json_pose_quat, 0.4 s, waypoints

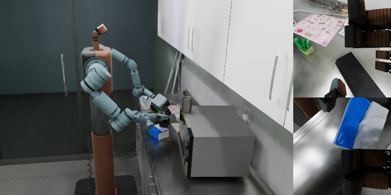R 420 -40 82, -20 -11 -97, -93 -30 23, 138, tips -78 -45 123, -122 -199 96, -98 -213 91, -14 -82 62, 5 -92 53. L 515 261 73, 20 46 -86, 84 -53 -8, 90, tips -77 65 114, -95 167 113, -71 179 110, -12 82 61, 8 92 53. Camera 79 -1831 992, 13 93 -34, 99 -14 0
{"right": {"position": [0.420, -0.040, 0.082], "rotation": [0.106, 0.803, -0.584, -0.048], "gripper": 0.138, "thumb": [-0.078, -0.045, 0.123], "index": [-0.122, -0.199, 0.096], "middle": [-0.098, -0.213, 0.091], "ring": [-0.014, -0.082, 0.062], "little": [0.005, -0.092, 0.053]}, "left": {"position": [0.515, 0.261, 0.073], "rotation": [0.160, -0.851, -0.456, -0.205], "gripper": 0.090, "thumb": [-0.077, 0.065, 0.114], "index": [-0.095, 0.167, 0.113], "middle": [-0.071, 0.179, 0.110], "ring": [-0.012, 0.082, 0.061], "little": [0.008, 0.092, 0.053]}}

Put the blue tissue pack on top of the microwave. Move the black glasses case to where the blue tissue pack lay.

{"right": {"position": [0.425, -0.039, 0.042], "rotation": [0.107, 0.804, -0.583, -0.040], "gripper": 0.137, "thumb": [-0.078, -0.044, 0.123]}, "left": {"position": [0.516, 0.257, 0.033], "rotation": [0.159, -0.853, -0.452, -0.205], "gripper": 0.089, "thumb": [-0.077, 0.064, 0.114]}}
